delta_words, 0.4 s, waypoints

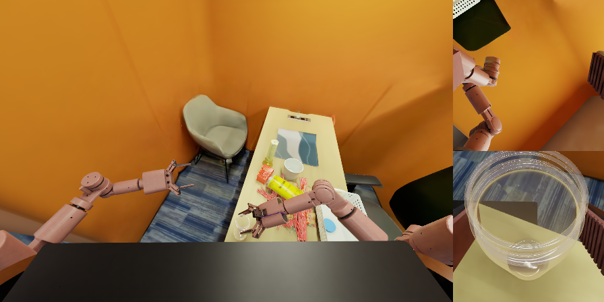R 61 644 193, -71 71 -4, -4 1 100, 64. L -143 510 347, 97 0 23, -19 -57 80, 81. Base. Camera 795, 0 73 69, 100 0 0

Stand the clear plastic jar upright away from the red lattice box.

R down 4 tipaway 0 open 17 L left 1 up 1 tipaway 0 open 1 B500500500
